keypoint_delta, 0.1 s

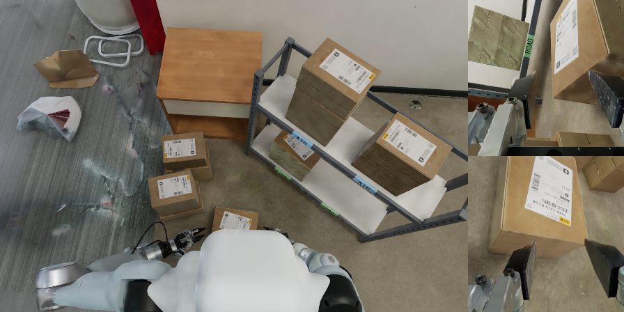R 142 1366 153, -62 62 48, 12 -53 84, 47. L -117 1372 157, 87 25 42, -5 90 -43, 47. Camera 1519, 1 94 34, 100 -1 0

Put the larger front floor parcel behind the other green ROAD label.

R503534512499504496500499504 L500534514499497502499505498
